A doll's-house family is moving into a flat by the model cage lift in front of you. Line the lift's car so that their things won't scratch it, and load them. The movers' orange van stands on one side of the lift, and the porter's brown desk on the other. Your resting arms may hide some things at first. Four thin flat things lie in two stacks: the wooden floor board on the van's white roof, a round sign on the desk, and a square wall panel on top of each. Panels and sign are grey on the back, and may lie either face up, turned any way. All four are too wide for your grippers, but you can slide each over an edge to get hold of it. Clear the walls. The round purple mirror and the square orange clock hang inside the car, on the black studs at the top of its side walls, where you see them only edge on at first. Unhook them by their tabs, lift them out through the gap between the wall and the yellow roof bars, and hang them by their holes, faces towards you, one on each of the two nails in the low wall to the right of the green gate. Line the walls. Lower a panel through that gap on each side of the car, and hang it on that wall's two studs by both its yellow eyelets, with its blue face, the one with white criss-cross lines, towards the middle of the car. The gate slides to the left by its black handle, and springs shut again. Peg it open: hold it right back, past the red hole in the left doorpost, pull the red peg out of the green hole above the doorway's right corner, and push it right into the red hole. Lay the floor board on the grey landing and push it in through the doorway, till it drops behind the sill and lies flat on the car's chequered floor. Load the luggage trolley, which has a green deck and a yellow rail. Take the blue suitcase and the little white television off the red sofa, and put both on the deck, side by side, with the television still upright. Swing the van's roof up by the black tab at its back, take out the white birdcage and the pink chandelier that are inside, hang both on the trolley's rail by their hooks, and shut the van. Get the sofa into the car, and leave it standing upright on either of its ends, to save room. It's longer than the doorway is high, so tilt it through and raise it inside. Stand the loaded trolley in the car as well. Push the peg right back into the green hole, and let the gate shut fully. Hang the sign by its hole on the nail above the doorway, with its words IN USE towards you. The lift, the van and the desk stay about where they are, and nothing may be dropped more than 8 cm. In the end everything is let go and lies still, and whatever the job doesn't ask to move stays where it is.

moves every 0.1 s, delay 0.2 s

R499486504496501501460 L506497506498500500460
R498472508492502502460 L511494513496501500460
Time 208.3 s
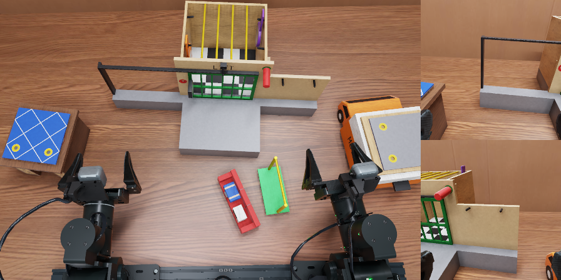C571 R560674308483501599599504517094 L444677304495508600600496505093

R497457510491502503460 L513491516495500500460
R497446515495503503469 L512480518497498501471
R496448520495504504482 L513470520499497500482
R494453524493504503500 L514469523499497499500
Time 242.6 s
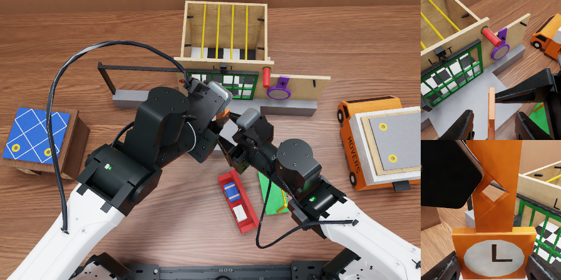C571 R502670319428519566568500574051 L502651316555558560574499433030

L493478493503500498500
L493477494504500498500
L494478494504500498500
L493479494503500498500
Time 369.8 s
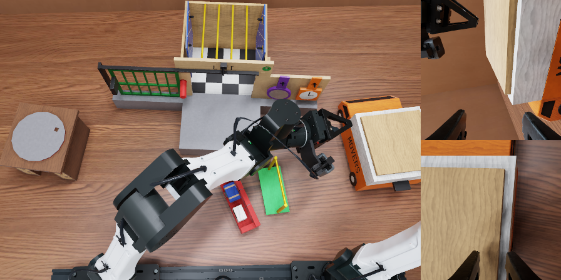C571 R621688319474594523596522519022 L571685322596521521479598500041

L501515489496504503500
L499510492497503502500
L499508494498502502500
L498508495498501502500
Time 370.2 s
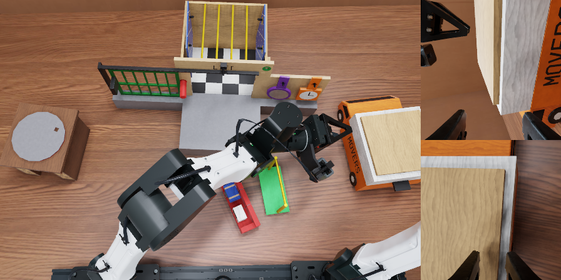C571 R621687319474594523596522519022 L572689319596523517477597498041

L498508495498501502500
L498508495498501502500
L498508495498501502500
L498508495498501502500
L498508496498501502500
L498508496498501502500
L498507496
L498507497
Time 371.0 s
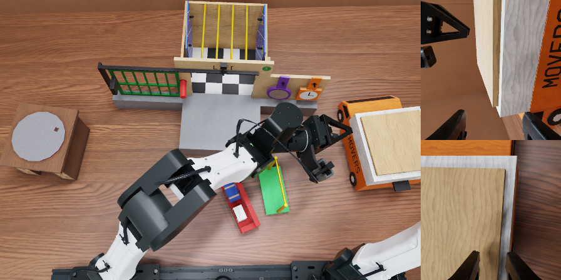C571 R621688319474594523596522519022 L572689319596524517476597498041

L498507497
L498506497
L498506497
R499505500 L498506497
R499508499 L498506497
R499510499 L498506497
R501509501 L498506497
R501505501 L498506497
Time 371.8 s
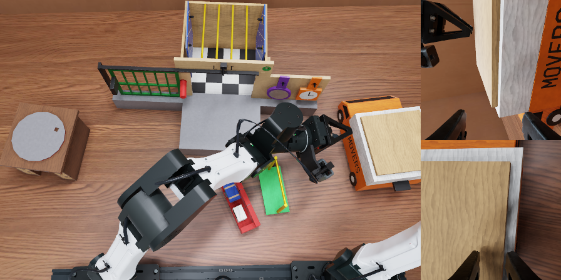C571 R620689318472594521595524519022 L572689319596524516476597498041

R501501501 L498505497
R496501500 L499503498
R490501499
R484502499
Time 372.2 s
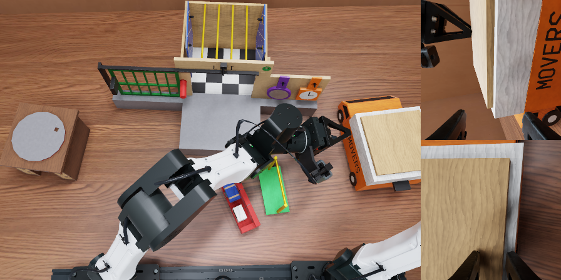C571 R620691318472594522595524519022 L572691318596525516475597497041

R479502498
R476502498
R476502498
R477502498
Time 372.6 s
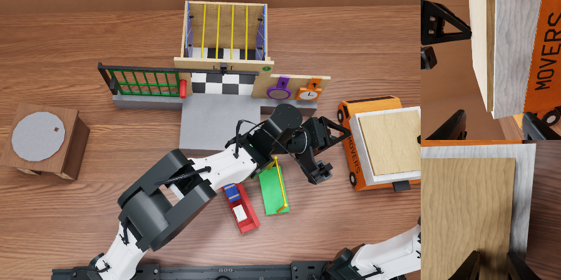C571 R617691318474594524596522518022 L572691318596525516475597497041

R480502498
R483502498
R487502499
R488502499
